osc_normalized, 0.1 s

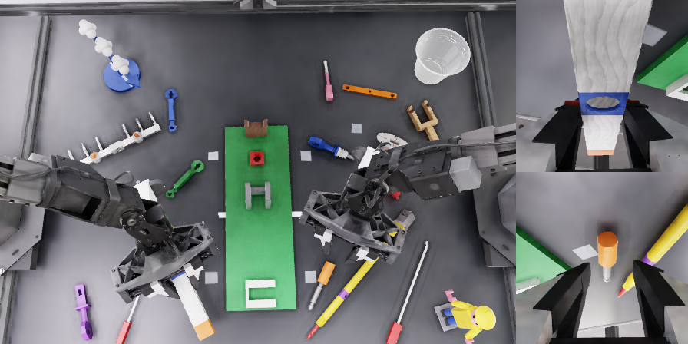R -73 -127 56, -37 17 -92, -44 -90 1, 30. L -126 114 69, -44 -23 -87, 46 -89 -1, 24. Camera -156 -7 800, 29 1 -96, -1 -100 -1

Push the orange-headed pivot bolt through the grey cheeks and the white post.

[-0.021, 0.013, -0.038, 0.008, 0.014, -0.012, 0.02, 0.000, 0.000, 0.000, 0.000, 0.000, 0.000, 1.00]
